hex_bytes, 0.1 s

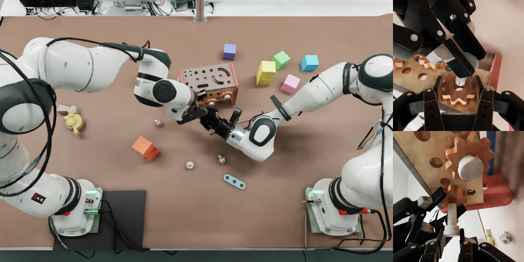R -2 916 431, -83 -4 56, -17 97 -18, 25. L -2 924 487, 27 88 38, -90 37 -21, 51. Camera 1040, 0 94 35, 100 0 0

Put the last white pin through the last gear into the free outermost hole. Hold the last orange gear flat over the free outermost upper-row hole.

80E801801800800800FF78057FC80B800800800E0E
